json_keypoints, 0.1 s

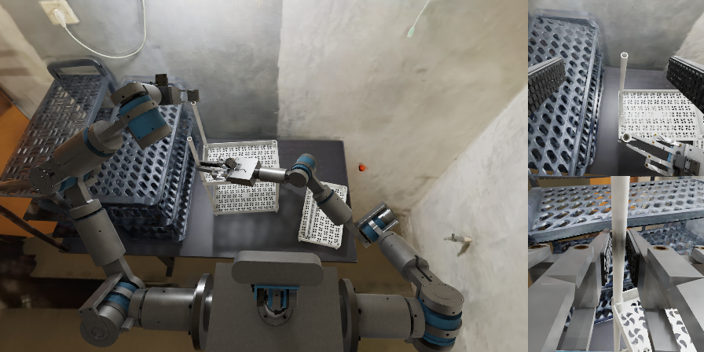R 473 260 418, 28 92 -28, 96 -30 -1, 14. L 536 288 676, 70 7 -71, 10 -100 0, 92. Camera -105 6 1318, 52 3 -86, 3 -100 -2
{"right": {"points": [439.3, 149.8, 451.6, 457.2, 265.0, 418.4, 489.4, 255.0, 418.2]}, "left": {"points": [452.7, 279.7, 761.9, 541.7, 232.6, 676.0, 530.8, 343.6, 676.3]}}

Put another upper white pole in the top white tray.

{"right": {"points": [439.5, 149.6, 465.1, 463.9, 262.8, 432.0, 483.0, 256.9, 431.9]}, "left": {"points": [452.8, 279.6, 762.0, 541.9, 231.7, 676.1, 530.9, 344.5, 676.4]}}
